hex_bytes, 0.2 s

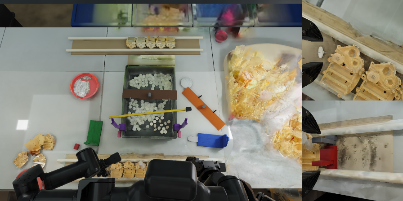R 221 1317 59, -26 97 1, -1 1 -100, 74. L -274 1351 59, 0 100 1, 47 1 -88, 42. Camera 1389, 0 94 35, 100 0 0

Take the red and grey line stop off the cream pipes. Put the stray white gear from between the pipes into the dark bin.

8057F686A8008008004997F880486780080080098E
